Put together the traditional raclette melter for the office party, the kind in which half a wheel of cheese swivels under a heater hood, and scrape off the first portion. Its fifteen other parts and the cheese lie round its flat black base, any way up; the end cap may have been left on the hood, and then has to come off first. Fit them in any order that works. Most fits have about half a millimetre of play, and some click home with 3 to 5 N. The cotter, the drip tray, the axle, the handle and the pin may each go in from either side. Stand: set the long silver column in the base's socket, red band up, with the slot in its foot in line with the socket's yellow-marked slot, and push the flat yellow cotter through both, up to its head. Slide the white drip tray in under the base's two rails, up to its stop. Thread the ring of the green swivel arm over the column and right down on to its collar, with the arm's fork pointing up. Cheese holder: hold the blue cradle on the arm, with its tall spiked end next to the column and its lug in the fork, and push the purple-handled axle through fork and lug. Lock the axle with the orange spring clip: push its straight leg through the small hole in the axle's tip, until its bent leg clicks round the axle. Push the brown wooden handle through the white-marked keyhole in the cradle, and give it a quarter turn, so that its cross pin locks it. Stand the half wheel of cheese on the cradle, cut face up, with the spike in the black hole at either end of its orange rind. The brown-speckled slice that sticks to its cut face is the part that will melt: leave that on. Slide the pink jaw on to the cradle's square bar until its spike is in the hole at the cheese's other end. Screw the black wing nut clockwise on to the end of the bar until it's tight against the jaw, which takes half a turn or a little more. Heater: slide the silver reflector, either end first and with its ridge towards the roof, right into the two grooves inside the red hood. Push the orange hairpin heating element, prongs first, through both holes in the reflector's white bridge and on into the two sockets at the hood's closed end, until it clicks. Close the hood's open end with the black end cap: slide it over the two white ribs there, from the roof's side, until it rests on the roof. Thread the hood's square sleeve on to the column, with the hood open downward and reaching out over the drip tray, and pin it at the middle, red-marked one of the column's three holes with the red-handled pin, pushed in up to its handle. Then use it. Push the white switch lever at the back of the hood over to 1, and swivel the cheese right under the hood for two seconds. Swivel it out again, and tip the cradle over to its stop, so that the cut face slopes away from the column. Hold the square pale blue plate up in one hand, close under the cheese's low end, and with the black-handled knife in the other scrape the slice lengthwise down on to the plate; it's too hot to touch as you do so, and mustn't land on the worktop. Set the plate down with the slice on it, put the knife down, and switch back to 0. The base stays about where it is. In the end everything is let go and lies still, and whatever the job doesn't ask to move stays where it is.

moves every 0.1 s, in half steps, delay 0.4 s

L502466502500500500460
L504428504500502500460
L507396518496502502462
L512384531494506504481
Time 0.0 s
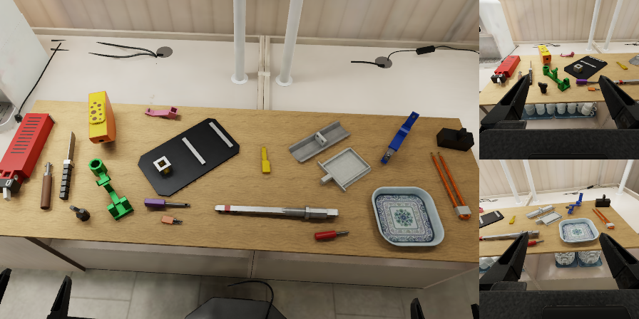C559 R583641272504505600599510495092 L421633281508500600600502492092

L520396557486508507493
L533410574479516510500
L528442578477512510500
L545466569479522512500
L534482560481516509500
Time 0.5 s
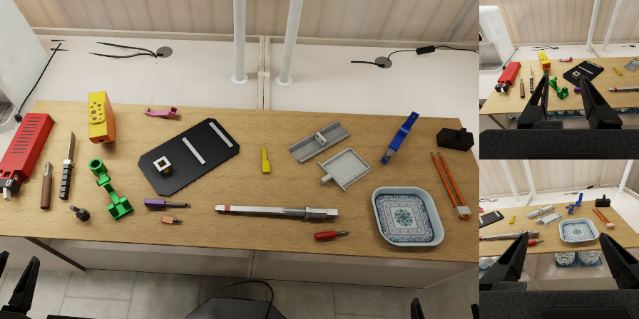C559 R583641272504505600599510495092 L424613287514507599599503486039

L540488559483518509500
L542500561483518511500
L537504547487516509500
L539508543487518509500
L545512547485520511500
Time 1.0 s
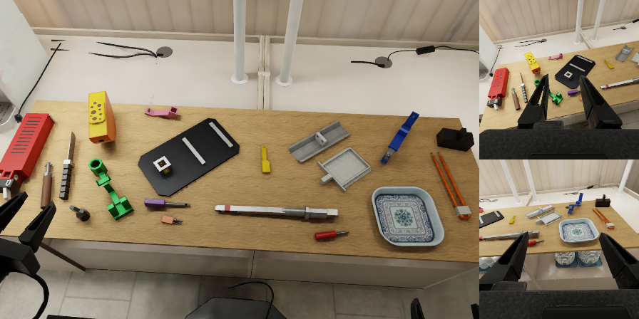C559 R583641272504505600599510495092 L432605303524526593596508473039

L544514549485518509500
L547522545485520509500
L551524543485522511500
L551524541487520511500
L553528538487520509500
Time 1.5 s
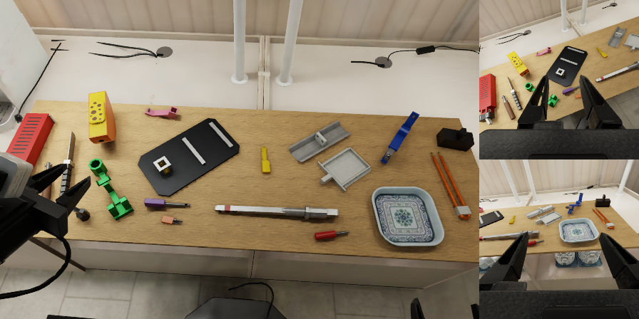C559 R583641272504505600599510495092 L441608314533541585591511459039

L557532536489522509500
L557534536489522509500
L556538532489522509500
L558540528489522509500
L560542526489522509500
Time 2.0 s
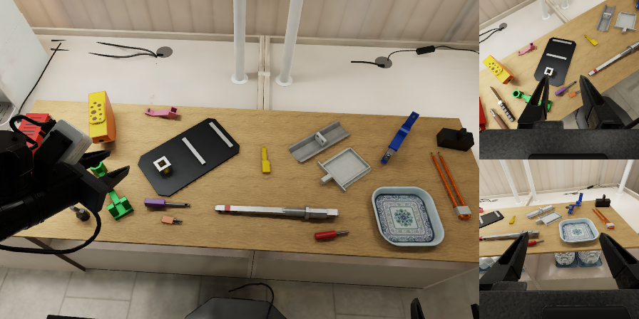C559 R583641272504505600599510495092 L454616324544555571580512441039

L539526519494514506500
L539526515496514504500
L551532516494520504500
L562544520492524507500
L543534515494516506500
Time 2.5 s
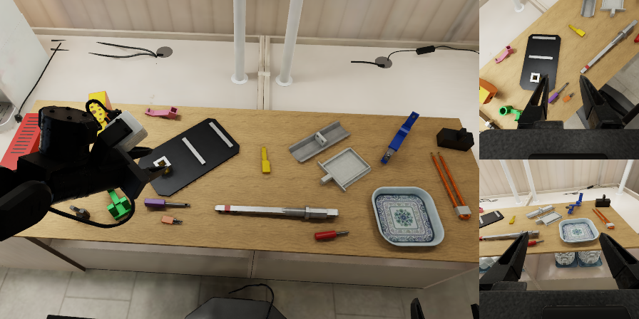C559 R583641272504505600599510495092 L466627330550566556568511427039

L543530511496514504500
L553532512498520502500
L561546514494524504500
L543536511496514504500
L543532507498514502500
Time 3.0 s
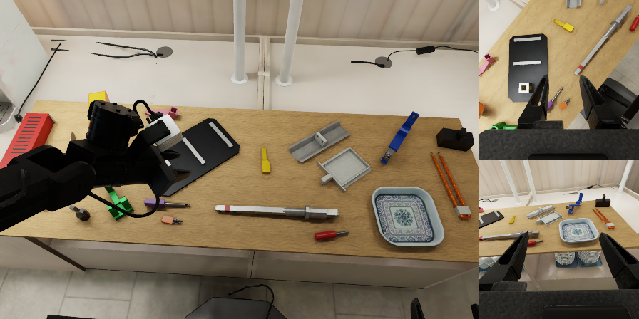C559 R583641272504505600599510495092 L476635333554571545556510418039

L552534504498520500500
L561548506496522500500
L543536507498516502500
L542534503500516500500
L554534502500520496500
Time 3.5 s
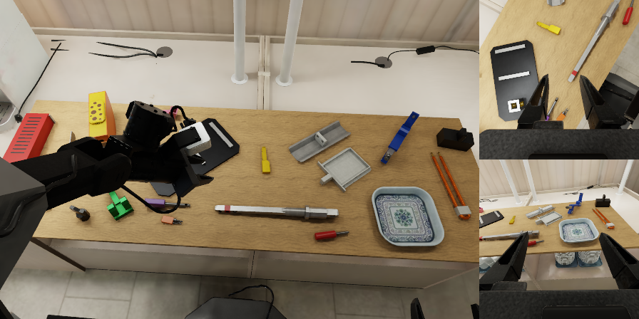C559 R583641272504505600599510495092 L487644334558574533542507409039

L562548500498524498500
L542538501498516500500
L544532499500514496500
L554532494502520494500
L564546492500524494500
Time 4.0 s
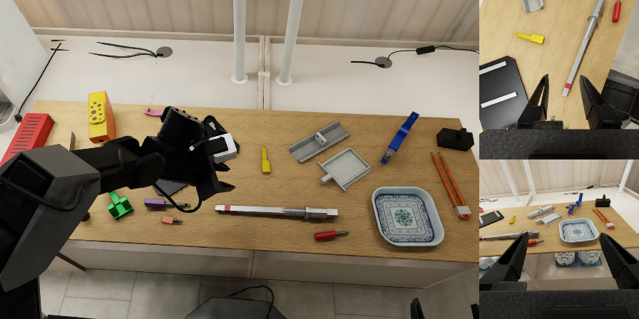C559 R583641272504505600599510495092 L499655334562575521526505404039

L544538495498516496500
L544532495500516494500
L553528490501520490500
L555532490501520490500
L545536489498516494500
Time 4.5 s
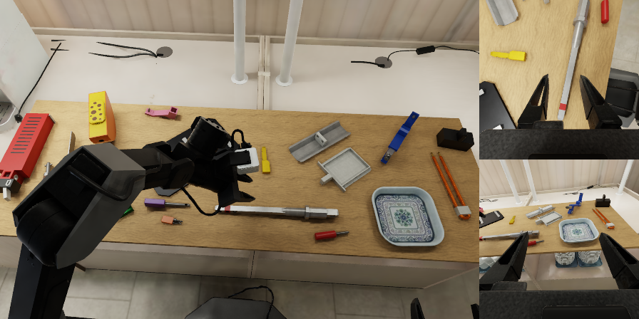C559 R583641272504505600599510495092 L510666332566574509512501401039

L536526493500510496500
L532516496502506496500
L528512496502506494500
L524508498502504496500
L520510499500502498500
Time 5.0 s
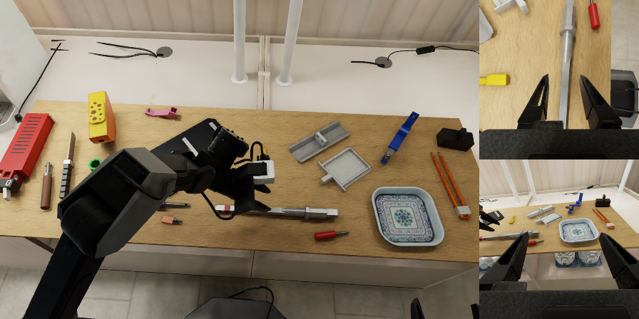C559 R583641272504505600599510495092 L519673330571571499500499400039

L520508499500504496500
L518508499
L516508499
L516506499502504498500
L514502499
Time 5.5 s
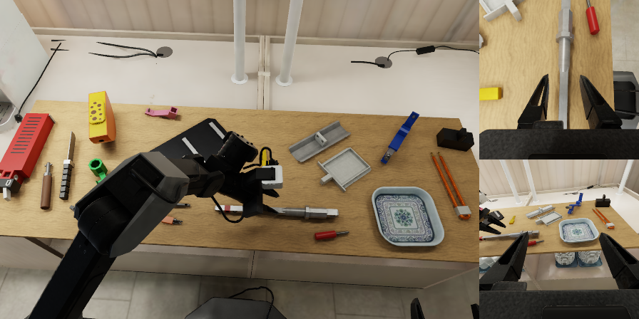C559 R583641272504505600599510495092 L524676329572569496496499400039

L508498501
L506498500
L506496502
L506496502
L504498500
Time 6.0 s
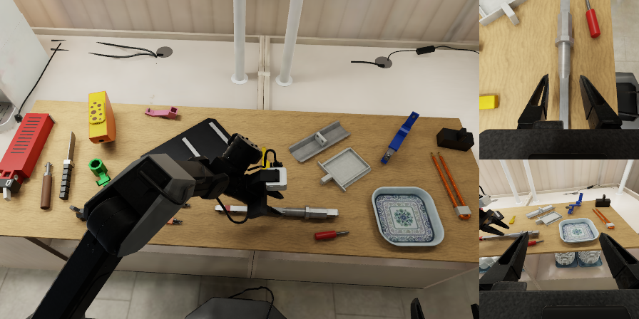C559 R583641272504505600599510495092 L526677329573568496495499400039

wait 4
L512512499
L522522498
L524526498502500502500
L520520501
L516512501
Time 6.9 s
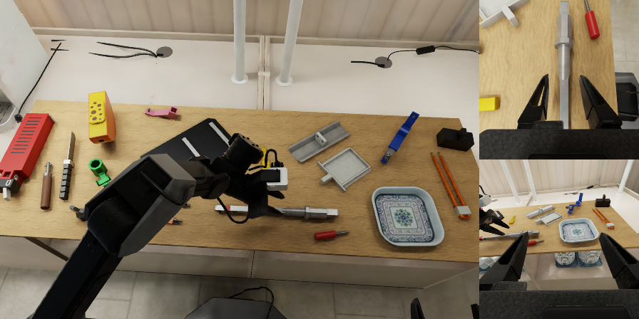C559 R583641272504505600599510495092 L527677329573568496494500400039

L514508503
L512510503
L512510503
L512510501
L510506501
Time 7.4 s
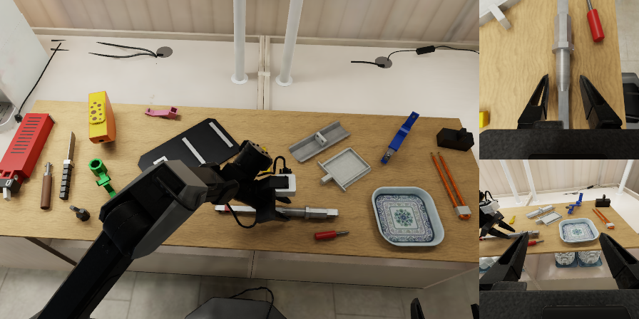C559 R583641272504505600599510495092 L532682328573568495494500400039

L506502502
L502500504
L502498504
L502498504
hold
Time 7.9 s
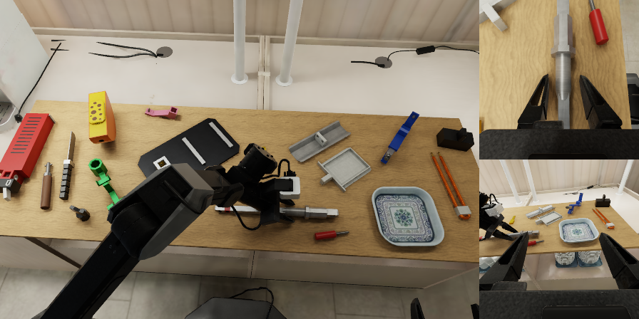C559 R583641272504505600599510495092 L534684328573569495494500400039

hold
hold
L500500500498500500471
L500500500498500500471
L500500500500500500485
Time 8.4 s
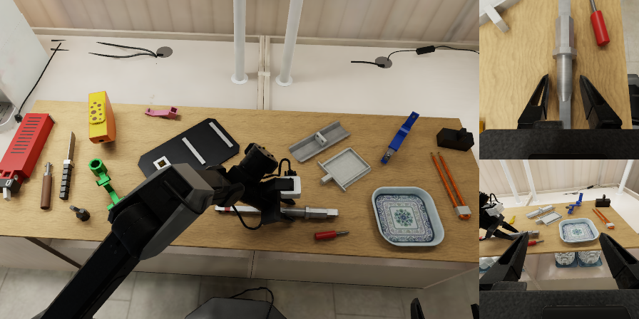C559 R583641272504505600599510495092 L534684328573568496494500400039

L498500500500500500491
L498500500500500500491
L498500500500500500491
hold
hold
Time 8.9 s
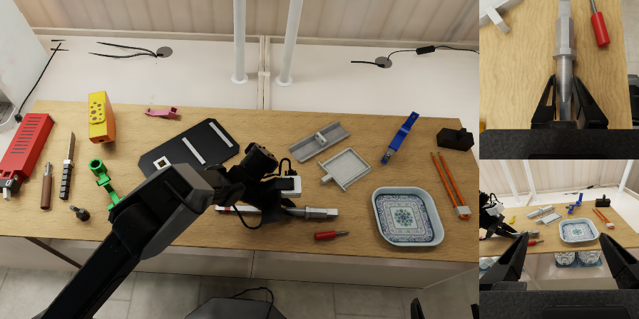C559 R583641272504505600599510495092 L534684328573568496494500400020

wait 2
L496474502498496500490
L492446507494494502490
L487440517488484501490
L486440533486474495490
L478450536482470497490
L474460532480468499490
L476462530480470497490
L476460530480470495490
L474462530480470495490
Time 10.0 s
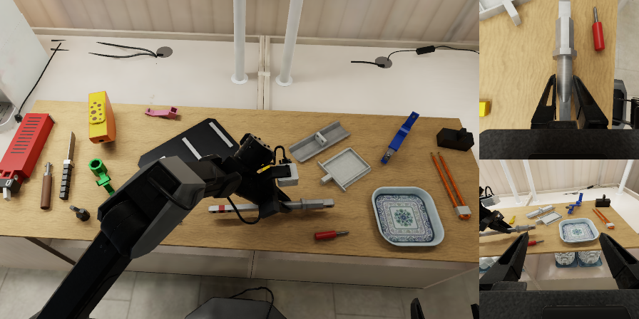C559 R583641272504505600599510495092 L529677331571571497511485402020

L474462528480470497490
L474462526480470497490
L474462528482470495490
L474464528482470495490
L472466528480468495490
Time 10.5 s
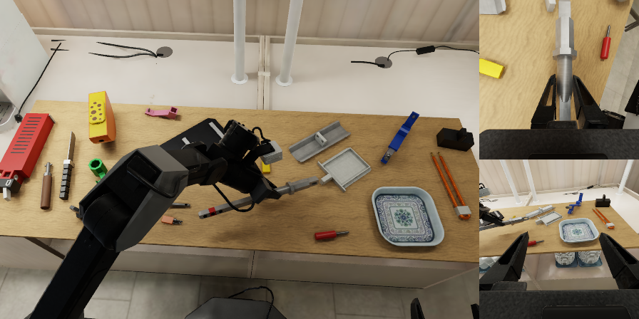C559 R583641272504505600599510495092 L522672337570571502538464415020

L472466526480468495490
L472466524482470495490
L472466524481470493490
L472466524481470493490
L470466524481470493490
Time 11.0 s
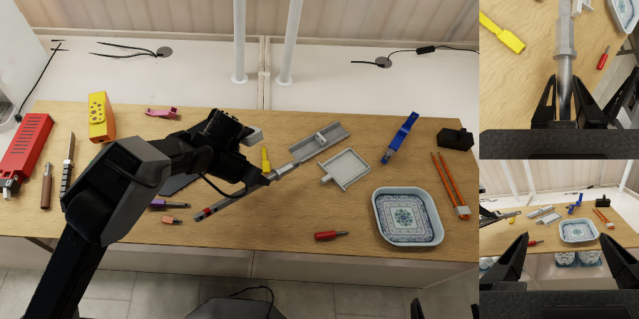C559 R583641272504505600599510495092 L515667342569572507560448439020

L469466522481470493490
L469468522479470493490
L469468522479468493490
L469468522481468493490
L469466520483470493490
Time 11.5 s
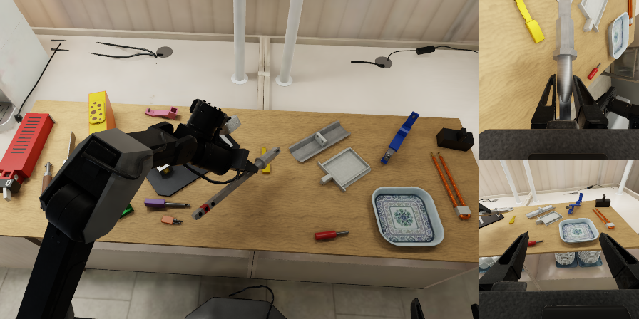C559 R583641272504505600599510495092 L509663346569571511570437466020

L469468520481470493490
L469470520481470493490
L467470520481470491490
L467468518483468491490
L467470516483468491490
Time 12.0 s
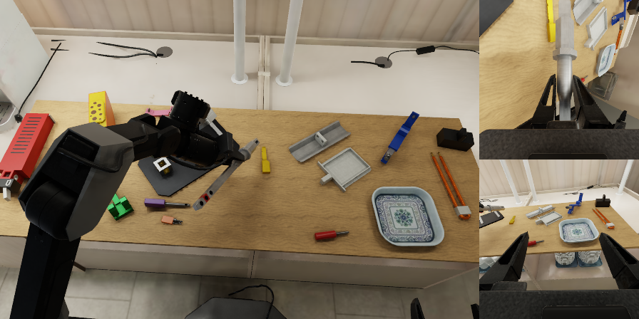C559 R583641272504505600599510495092 L501659350568572515573431502020

L469470516483470491490
L467470518483470489490
L465470518483468489490
L465472516483468491490
L467472514483470491490
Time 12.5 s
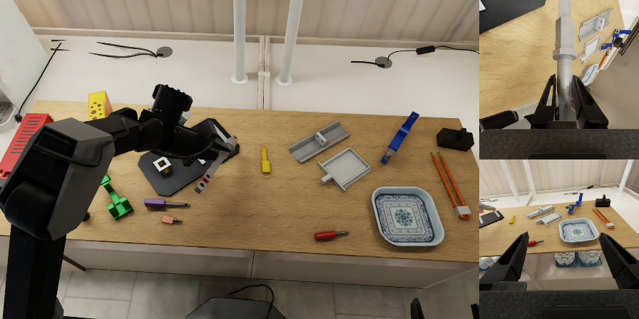C559 R583641272504505600599510495092 L492655353566572520562432539020

L467472514483470489490
L467472514483470489490
L465474512483470489490
L465474512483468489490
L465474512483468489490
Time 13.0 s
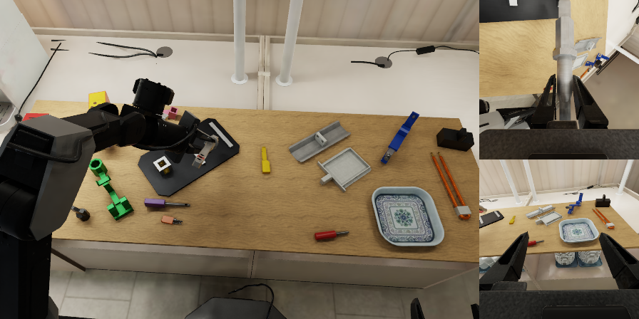C559 R583641272504505600599510495092 L484652356565572525542439567020

L467474510483470489490
L465476510485470487490
L465476510485468487490
L465476510485468487490
L467474508485470489490
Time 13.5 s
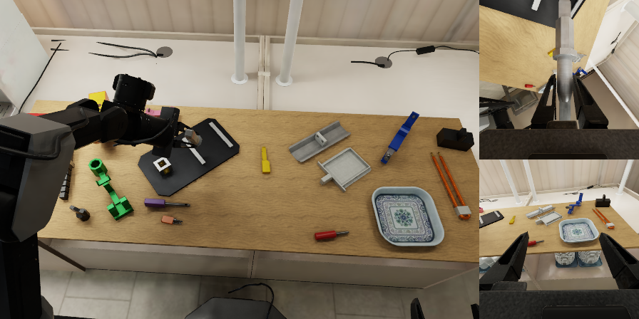C559 R583641272504505600599510495092 L476649358563572529517451585020

L464476507485470489490
L464478507485468487490
L464480507485468487490
L465480509487468487490
L465480509487468487490
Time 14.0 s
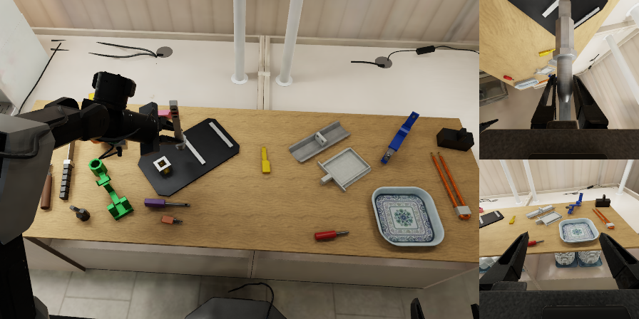C559 R583641272504505600599510495092 L467647359560572533487468594020

L464480507487470487490
L466482506489472487490
L470486504489474489490
L480486503495482492490
L488492505500490496490
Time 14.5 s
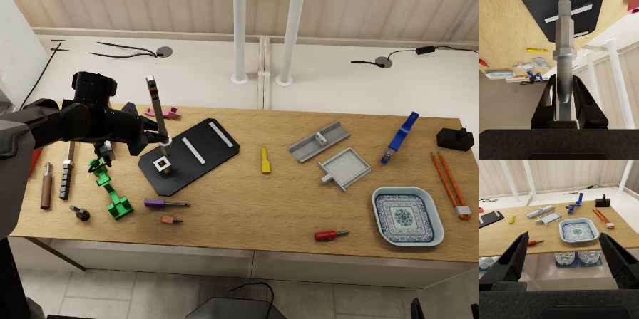C559 R583641272504505600599510495092 L459646360558572538457487589020

L494496504502494496490
L494500506502496498490
L494502504502496498490
L494502506502496496490
L494502506502496498490
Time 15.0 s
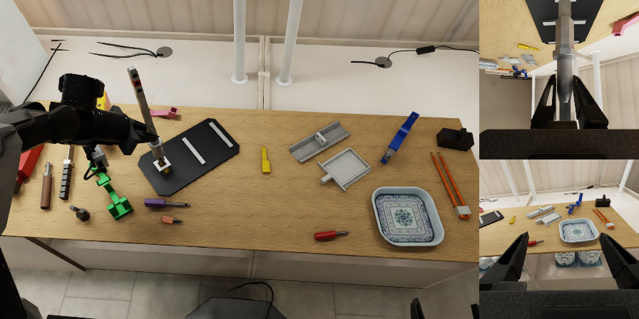C559 R583641272504505600599510495092 L453646359555573541442499581020

L496496506
L500492506
L500488506
L500488506
L500488506
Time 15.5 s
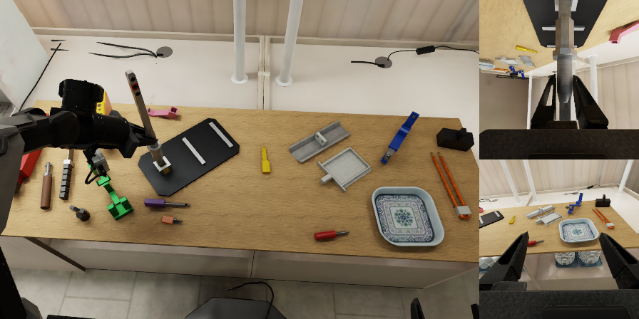C559 R583641272504505600599510495092 L452649359555573541440501580020

L501488508
L500488506
L500490504
L500494502
hold
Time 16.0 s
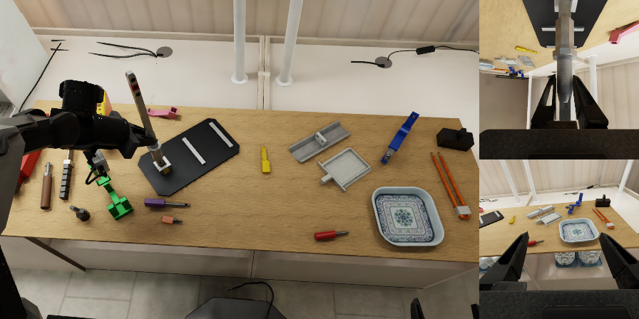C559 R583641272504505600599510495092 L452649360555573541439501580020

hold
hold
L504504500
L508508499
L508514497
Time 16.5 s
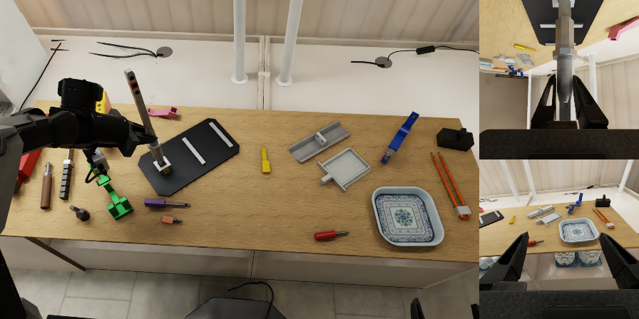C559 R583641272504505600599510495092 L452648360555572542439500580020

L504520496
L502520496
L502518496
L502514498
L502514498
L502516498
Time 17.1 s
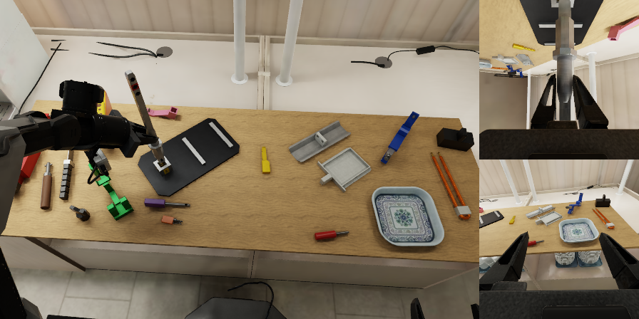C559 R583641272504505600599510495092 L452649360555571543439499579020

L502518498
L502522496
L502520496
L500500500500500500490
hold
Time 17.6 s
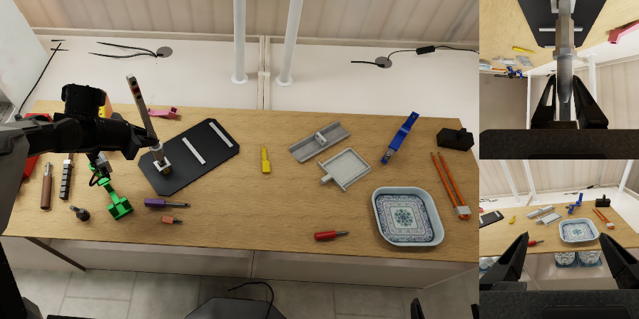C559 R583641272504505600599510495092 L452652360555571543439499579020

hold
L502504498
L502506498
L502502498
L500502498
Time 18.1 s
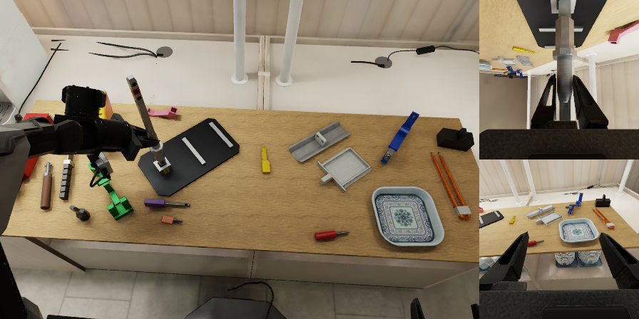C559 R583641272504505600599510495092 L452652360556571544439499579020

L500498500
L500494500
L500496500
hold
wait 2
L500492500
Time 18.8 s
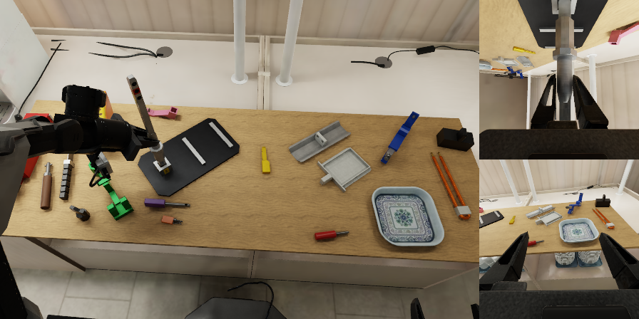C559 R583641272504505600599510495092 L452652360555571543439500579020

L500486500
L500484502
L502484502
L500484500
L500486500
L500494502
L500504502
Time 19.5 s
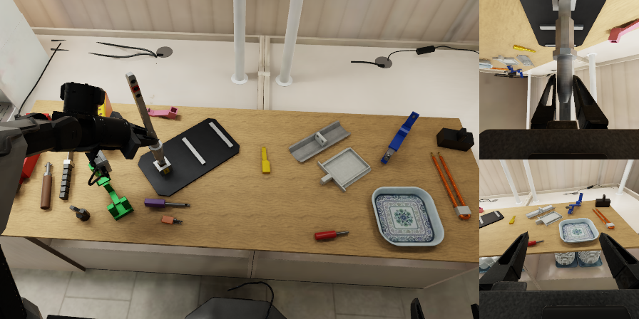C559 R583641272504505600599510495092 L453650360555571543439500579020

L500506500
L500506500
hold
hold
hold
